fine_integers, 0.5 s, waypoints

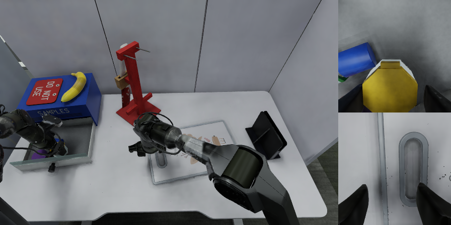R 311 65 68, 16 3 -99, 20 -98 0, 48. L 333 444 47, 9 -5 -100, -40 -92 1, 62. Camera -11 -10 699, 63 2 -78, 1 -100 -2
31111,6464,6837,-30982,-3147,-2586,4820,33300,44438,4677,30442,-6267,1452,6208

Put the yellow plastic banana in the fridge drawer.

31115,6463,6838,-30990,-3160,-2611,4964,36853,41300,19644,31096,-4787,5552,6179
